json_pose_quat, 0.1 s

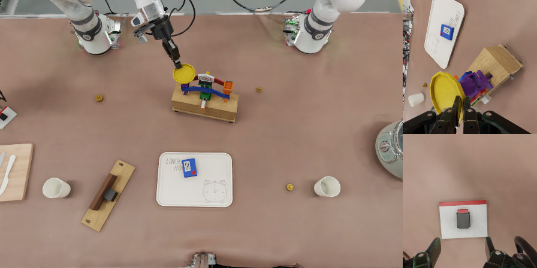R 413 -894 78, -1 0 -100, -81 58 0, 60. L 292 -87 244, 53 36 -77, -66 -39 -64, 5. Camera 852 20 1050, -33 -2 -94, -1 100 -2
{"right": {"position": [0.413, -0.894, 0.078], "rotation": [0.003, 0.457, -0.889, -0.001], "gripper": 0.060}, "left": {"position": [0.292, -0.087, 0.244], "rotation": [0.304, -0.818, 0.463, -0.154], "gripper": 0.005}}

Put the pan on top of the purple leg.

{"right": {"rotation": [0.003, 0.458, -0.889, -0.001]}, "left": {"position": [0.293, -0.091, 0.238], "rotation": [0.313, -0.820, 0.453, -0.157], "gripper": 0.000}}
